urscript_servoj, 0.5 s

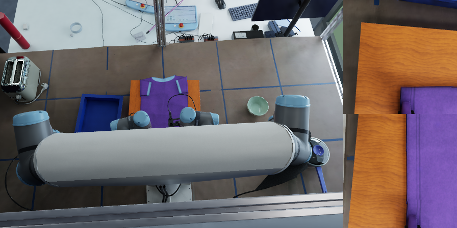R joints 17 -61 116 -101 101 -12, 268 -116 115, 0 0 -100, 100 0 0, 11. L joints -17 -121 -115 -81 -101 -169, 264 110 113, 0 0 -100, 100 0 0, 12. Camera -192 -11 1624, 36 -2 -93, -7 -100 -1
servoj([0.2910, -1.0653, 2.0183, -1.7618, 1.7553, -0.2095]) # right
rq_move(222) # right
servoj([-0.3015, -2.1063, -1.9993, -1.4084, -1.7657, -2.9570]) # left
rq_move(221) # left

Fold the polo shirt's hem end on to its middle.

servoj([0.3419, -1.0256, 2.0601, -1.8600, 1.8412, -0.2490]) # right
rq_move(255) # right
servoj([-0.3512, -2.1420, -2.0444, -1.3085, -1.8478, -2.9193]) # left
rq_move(254) # left
